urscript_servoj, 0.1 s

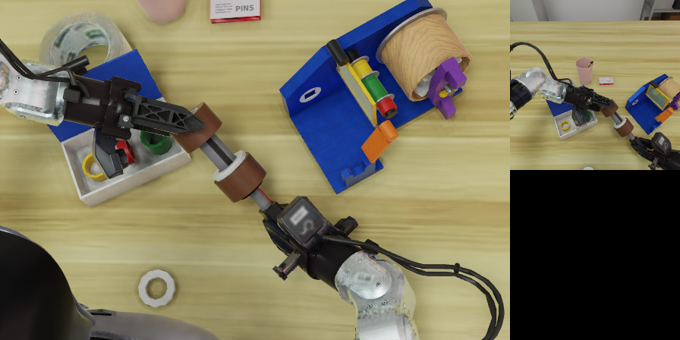R joints 21 -32 8 -22 12 15 40, 203 -99 56, 55 68 -48, -75 66 6, 20. L joints -64 41 -60 33 74 -62 27, 286 -5 133, -5 -88 -47, -28 -44 85, 52. Camera 1 -204 877, 30 15 -94, 6 -99 -14
servoj([0.3622, -0.5649, 0.1424, -0.3781, 0.2154, 0.2659, 0.6920]) # right
rq_move(195) # right
servoj([-1.1149, 0.7103, -1.0502, 0.5797, 1.2903, -1.0843, 0.4662]) # left
rq_move(98) # left

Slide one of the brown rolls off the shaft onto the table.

servoj([0.3615, -0.5651, 0.1415, -0.3770, 0.2155, 0.2656, 0.6966]) # right
rq_move(255) # right
servoj([-1.1842, 0.7105, -1.0822, 0.6888, 1.3727, -1.1352, 0.6143]) # left
rq_move(115) # left
